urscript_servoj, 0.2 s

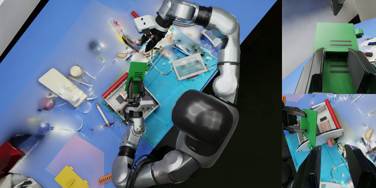R joints -93 -79 59 11 66 58 66, 306 -143 233, 15 68 -72, 77 -53 -35, 29. L joints -62 56 -88 -12 -25 -29 29, 273 -34 179, 53 -83 15, -71 -54 -45, 28. Camera 130 154 1206, 10 -15 -98, -84 -55 0
servoj([-1.6278, -1.3744, 1.0225, 0.1909, 1.1531, 1.0099, 1.1599]) # right
rq_move(163) # right
servoj([-1.0852, 0.9806, -1.5436, -0.2064, -0.4324, -0.5082, 0.5100]) # left
rq_move(169) # left

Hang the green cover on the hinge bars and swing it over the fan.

servoj([-1.0922, 0.9485, -1.5495, -0.2152, -0.4262, -0.4701, 0.5189]) # left
rq_move(255) # left
